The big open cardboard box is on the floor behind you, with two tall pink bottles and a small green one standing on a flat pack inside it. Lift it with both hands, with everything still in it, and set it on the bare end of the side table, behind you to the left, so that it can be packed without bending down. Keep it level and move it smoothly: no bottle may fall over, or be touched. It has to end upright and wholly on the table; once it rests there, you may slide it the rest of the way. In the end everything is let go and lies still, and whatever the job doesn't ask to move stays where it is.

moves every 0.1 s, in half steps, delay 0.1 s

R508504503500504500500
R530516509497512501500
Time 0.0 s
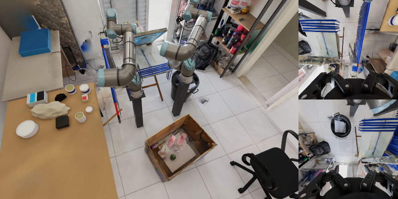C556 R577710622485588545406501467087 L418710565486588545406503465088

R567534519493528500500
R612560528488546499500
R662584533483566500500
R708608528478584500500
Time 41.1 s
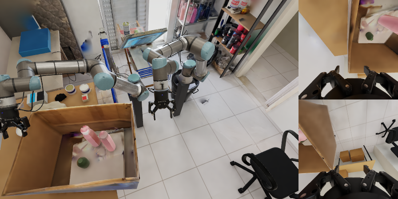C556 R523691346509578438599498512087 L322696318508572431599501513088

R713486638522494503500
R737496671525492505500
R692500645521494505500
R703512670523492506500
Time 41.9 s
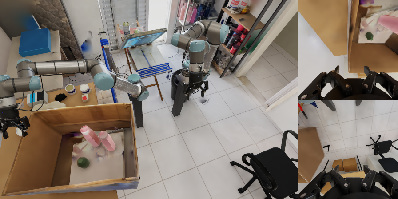C556 R571692381509588454598499518087 L322696318508572431599501513088

R595526613511496505500
R566518581508498503500
R538510550
R520504528
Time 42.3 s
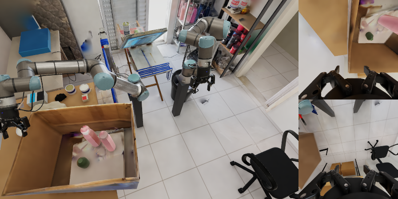C556 R581695394508590458598500519087 L322696318508572431599501513088

R510500514
R504500508
R502498504
hold
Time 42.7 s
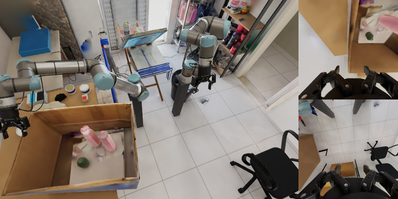C556 R582695395508591458598500519087 L322696318508572431599501513088

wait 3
L517500492503498499500
L566502470508498496500
L641506439517498492500
L733508414527498489500
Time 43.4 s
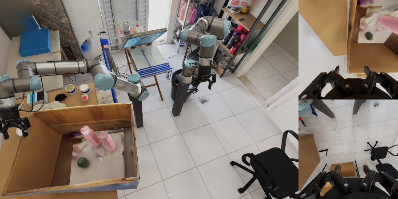C556 R583695396508591458598500519087 L326697316509573432599500513088

L708508426524498490500
L777510420532498488500
L714508445524498492500
L787512449532498493500
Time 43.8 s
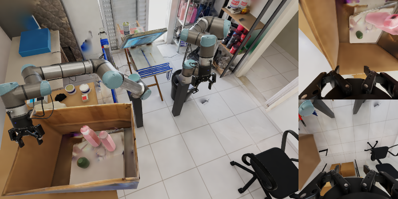C556 R582695396508591458598500519087 L355698306514580441599493514088

L725510465525498495500
L802514476534500496500
L735510489526500498500
L807514508533500501500
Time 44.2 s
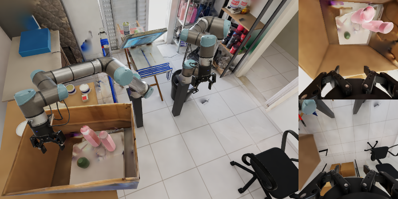C556 R582695395508591458598500519087 L386699301516586451599489513088

L737512514526500501500
L799516541531502504500
L728512539524502504500
L776516567528502509500
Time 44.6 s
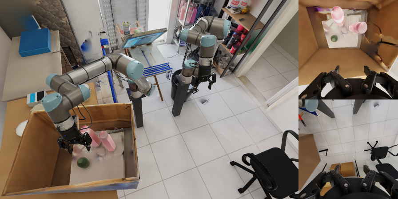C556 R582695395508591458598500519087 L418701303515591462599489511088

L708512557520502509500
L742514585524502514500
L752516609523502516500
L702512594519502515500
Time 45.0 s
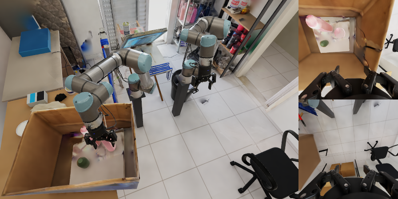C556 R582695395508591458598500519087 L447702311511595471599492510088

L694514606516502516500
L666512601513502516500
L633510586510502514500
L591508562508500510500
